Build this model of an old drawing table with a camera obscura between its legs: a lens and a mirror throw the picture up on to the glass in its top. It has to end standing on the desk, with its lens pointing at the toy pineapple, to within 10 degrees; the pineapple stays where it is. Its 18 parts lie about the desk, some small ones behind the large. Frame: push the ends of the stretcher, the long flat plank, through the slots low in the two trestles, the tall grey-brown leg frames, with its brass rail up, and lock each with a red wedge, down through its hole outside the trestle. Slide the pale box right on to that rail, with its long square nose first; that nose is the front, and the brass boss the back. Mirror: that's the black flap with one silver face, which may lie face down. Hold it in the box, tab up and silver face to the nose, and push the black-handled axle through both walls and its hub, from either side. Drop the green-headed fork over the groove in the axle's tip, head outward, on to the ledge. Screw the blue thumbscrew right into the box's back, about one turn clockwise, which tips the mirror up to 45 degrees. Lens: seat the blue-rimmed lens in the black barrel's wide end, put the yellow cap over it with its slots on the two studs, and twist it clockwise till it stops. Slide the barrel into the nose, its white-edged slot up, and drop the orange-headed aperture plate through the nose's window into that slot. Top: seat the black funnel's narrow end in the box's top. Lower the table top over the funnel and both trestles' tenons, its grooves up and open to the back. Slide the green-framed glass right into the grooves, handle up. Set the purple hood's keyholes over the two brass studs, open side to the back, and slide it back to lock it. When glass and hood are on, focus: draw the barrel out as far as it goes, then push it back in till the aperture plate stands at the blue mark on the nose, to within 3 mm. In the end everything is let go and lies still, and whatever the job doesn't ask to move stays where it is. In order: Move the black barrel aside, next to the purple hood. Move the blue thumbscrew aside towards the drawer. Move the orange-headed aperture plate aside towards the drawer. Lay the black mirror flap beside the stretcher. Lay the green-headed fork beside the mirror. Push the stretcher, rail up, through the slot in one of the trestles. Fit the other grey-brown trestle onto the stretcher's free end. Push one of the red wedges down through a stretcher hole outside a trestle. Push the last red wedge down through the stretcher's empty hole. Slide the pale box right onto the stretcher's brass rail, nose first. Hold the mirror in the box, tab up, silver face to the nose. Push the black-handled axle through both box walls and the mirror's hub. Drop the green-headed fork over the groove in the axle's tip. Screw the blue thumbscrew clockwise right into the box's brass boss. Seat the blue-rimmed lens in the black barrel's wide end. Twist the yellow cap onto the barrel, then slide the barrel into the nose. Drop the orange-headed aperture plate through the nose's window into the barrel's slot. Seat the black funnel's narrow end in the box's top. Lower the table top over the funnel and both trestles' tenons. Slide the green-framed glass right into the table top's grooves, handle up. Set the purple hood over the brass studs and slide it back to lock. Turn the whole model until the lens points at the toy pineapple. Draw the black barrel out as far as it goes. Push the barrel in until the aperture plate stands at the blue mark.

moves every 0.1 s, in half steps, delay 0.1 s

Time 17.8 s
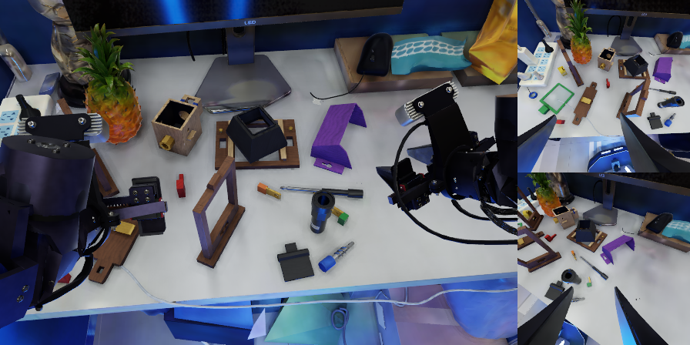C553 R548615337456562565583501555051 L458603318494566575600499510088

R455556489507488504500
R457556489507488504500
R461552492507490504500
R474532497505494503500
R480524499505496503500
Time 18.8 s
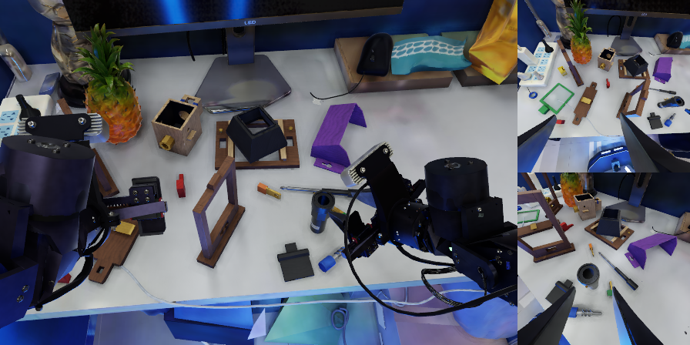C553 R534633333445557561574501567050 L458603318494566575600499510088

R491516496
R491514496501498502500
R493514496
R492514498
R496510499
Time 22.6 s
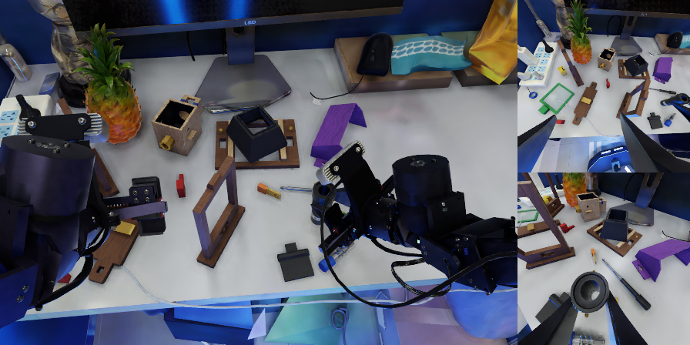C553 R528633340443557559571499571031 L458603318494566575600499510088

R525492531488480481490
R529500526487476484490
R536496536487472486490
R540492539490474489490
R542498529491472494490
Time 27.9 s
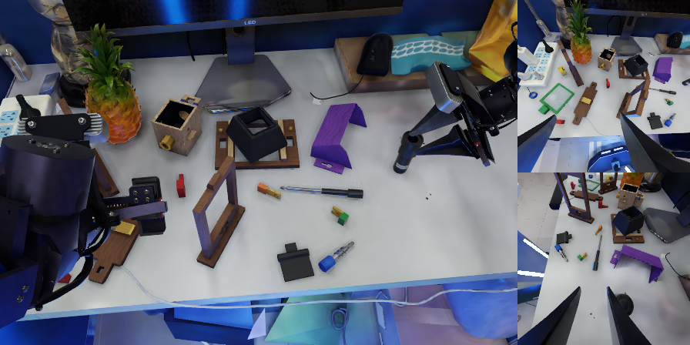C553 R562622352429570497496500600036 L458603318494566575600499510088

R451502442502474484500
R451508442502474482500
R470506463503484488500
R472510466503484488500
R467518459502482486500
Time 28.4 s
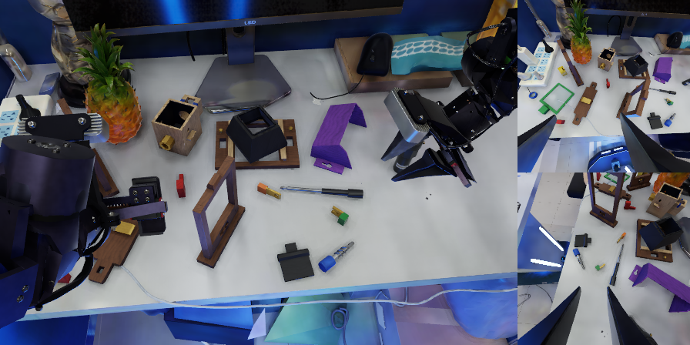C553 R551623341436576487480500598036 L458603318494566575600499510088

R452522446502476482500
R470514465503484488500
R475522469503486488500
R471532462504482484500
R458536452504476483500
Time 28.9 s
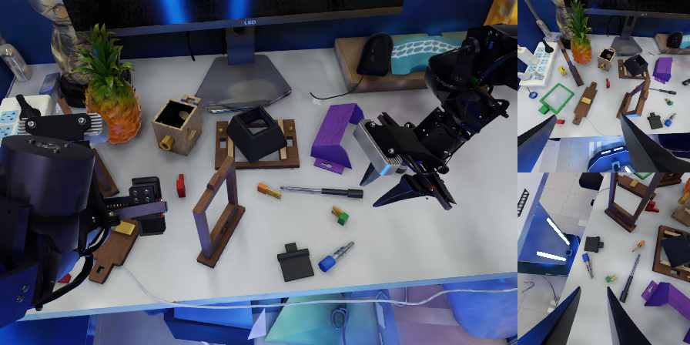C553 R540629329447581477462502593036 L458603318494566575600499510088

R461542457506472483500
R472548466506474485500
R480546472506478485500
R490532483505484489500
R496530491504486491500
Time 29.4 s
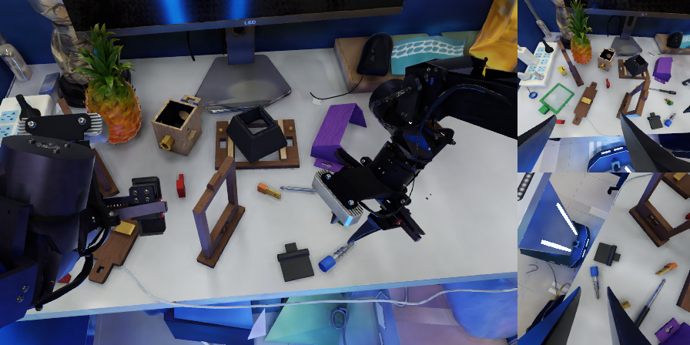C553 R533637322458586471448503585036 L458603318494566575600499510088

R500532494502486490500
R501534494502486490500
R502528492502488490500
R503522495502490492500
R503520495502492492500
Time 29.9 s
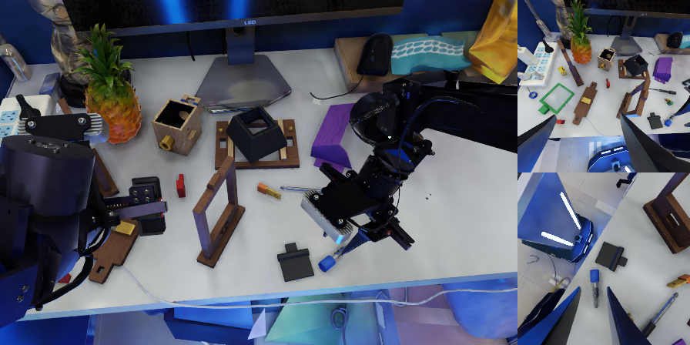C553 R532642321464588469441504581036 L458603318494566575600499510088

R503520495502492492500
R503520497502492492500
R503520497501492494500
R505514497501494494500
R507508498
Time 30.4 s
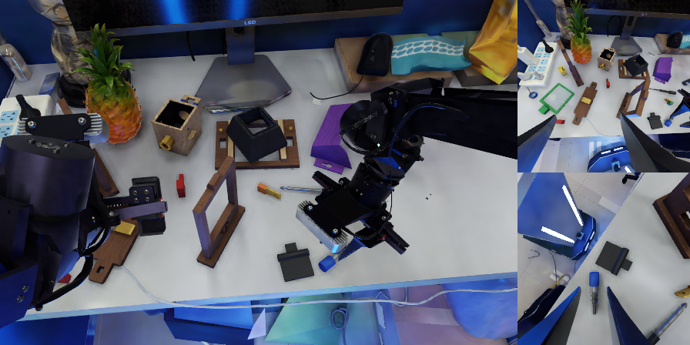C553 R531646321467589468438505578036 L458603318494566575600499510088

R507506498
R507504498
R506504500
R504504499
hold
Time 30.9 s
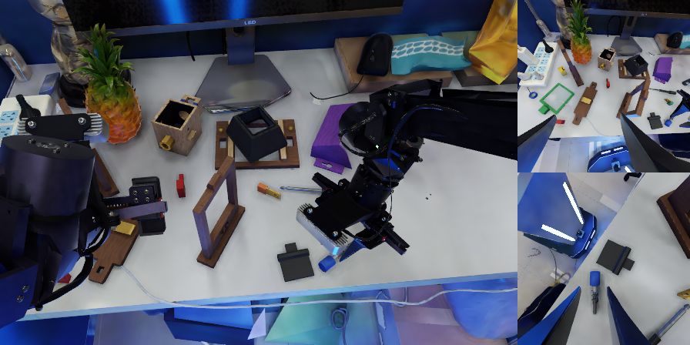C553 R532646320469590468437505577036 L458603318494566575600499510088

hold
hold
hold
R497512497501500502500
R493522494503502503500
R491524494
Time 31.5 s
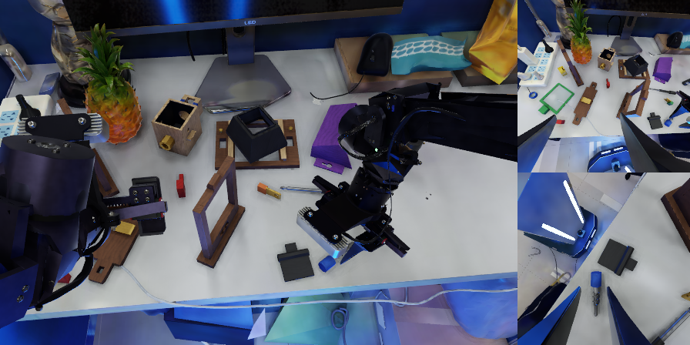C553 R532649319469590468437505577036 L458603318494566575600499510088

R490516498505502503500
R492512500
R494504500
R492504500
R492508498
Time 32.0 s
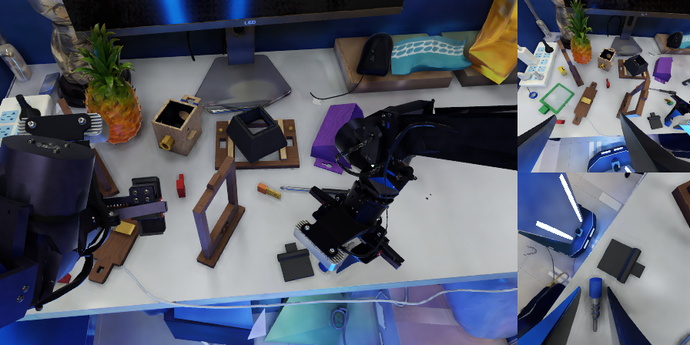C553 R531652318469590470437503577036 L458603318494566575600499510088

R490510498
R492508498
R494504499501502502465
R496500501500502502465
R500498498500502502479
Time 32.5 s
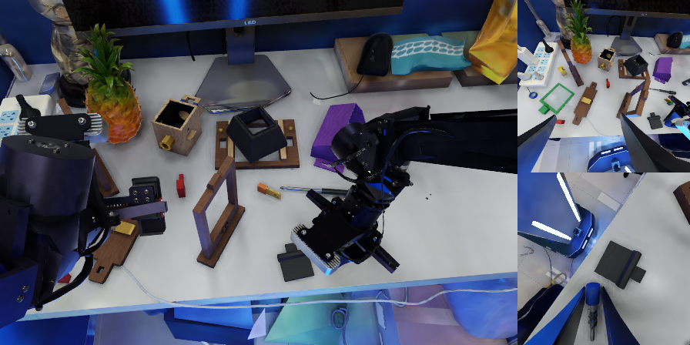C553 R530654318467590472437501577017 L458603318494566575600499510088

R500498498498502500485
R500498498498502500485
R500498498498502500485
hold
hold
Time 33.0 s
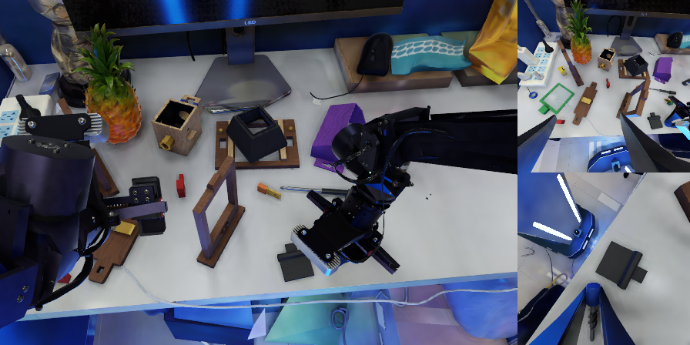C553 R530654318468590471437502578017 L458603318494566575600499510088

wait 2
R507478504500498500490
R515456506500496500490
R543464511502490500490
R567482513502484499490
R580498516500480498490
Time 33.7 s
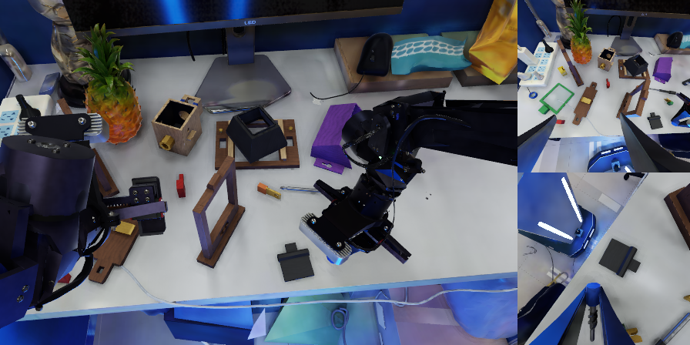C553 R536648320468590470435502576017 L458603318494566575600499510088

R553500509500482498490
R552502507500482500490
R561500511500480500490
R580500518498478500490
R558500508498482500490
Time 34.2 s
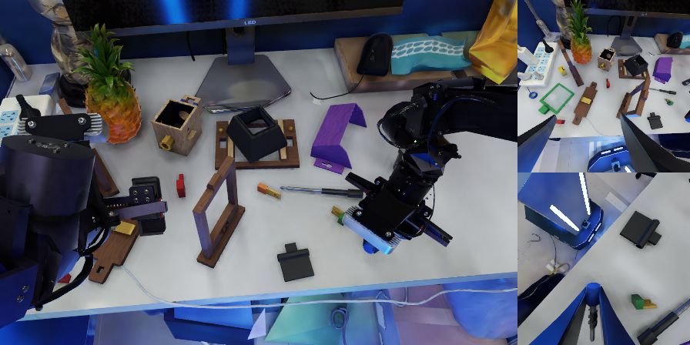C553 R551648325472590467426502568017 L458603318494566575600499510088

R554500506498480501490
R558500508497480503490
R565500510495482503490
R554500506496482501490
R533500500496486501490
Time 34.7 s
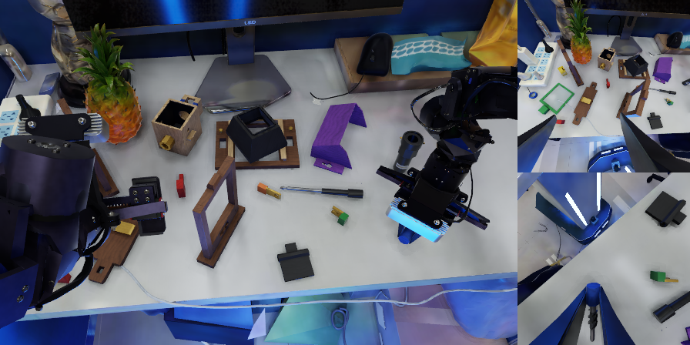C553 R564648328474589462419501558017 L458603318494566575600499510088

R523508500498490501490
R523514500498492501490
R525514500498492501490
R520512501498492500490
R517510498498494500490
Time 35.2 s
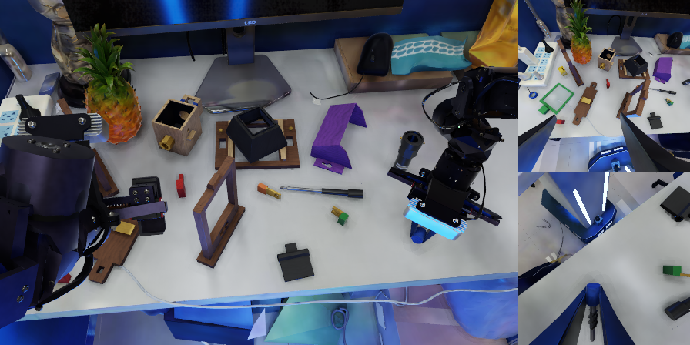C553 R568650329474588460416500555017 L458603318494566575600499510088

R513508497498494500490
R509510496
R505514497
R505516497
R505512497
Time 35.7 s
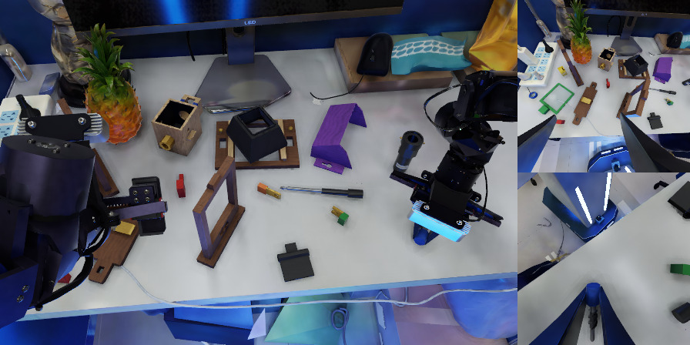C553 R569653329474588460416500554017 L458603318494566575600499510088

R505506497
R503502497
R503502497
R503502497
hold
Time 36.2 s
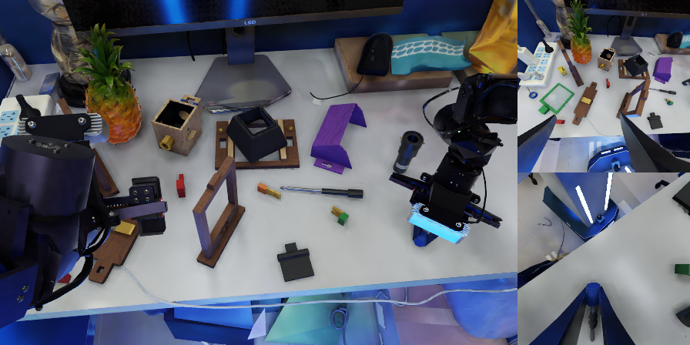C553 R570653329475588459415500553016 L458603318494566575600499510088

hold
hold
R500500498498500500516
R500500498498500500516
R500500498500500500513
hold
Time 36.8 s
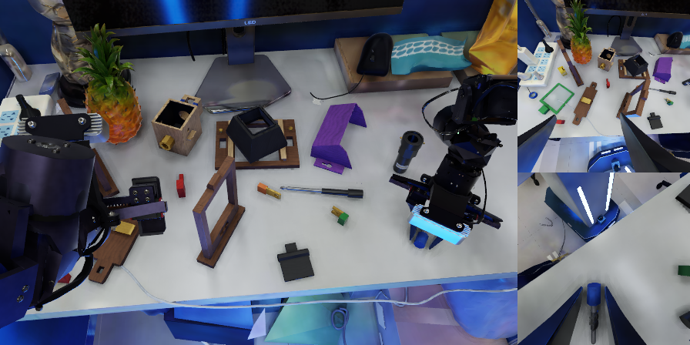C553 R570654328475587458415501552031 L458603318494566575600499510088

hold
R499498504
R499498504
R506470518
R511444530500502498500
R492454525500514492500
